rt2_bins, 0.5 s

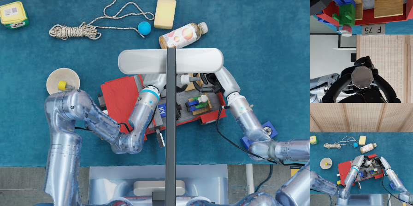R 412 -104 214, 6 100 0, 100 -6 0, 13, tips -28 100 106, -50 111 130, -53 87 95, -55 85 65, -70 83 53. L 411 -79 205, -4 -94 -33, 100 -4 -1, 31, tips 21 99 117, 44 120 138, 38 76 82, 48 75 63, 62 70 51. Camera 49 14 1346, 25 0 -97, 0 -100 0

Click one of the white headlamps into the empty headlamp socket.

0 128 128 127 128 128 128 163 126 127 131 127 134 131 128 128 128 128 128 128 128 128 128 128 128 128 128 128 128 255 128 128 128 128 128 128 128 128 128 128 128 128 128 128 128
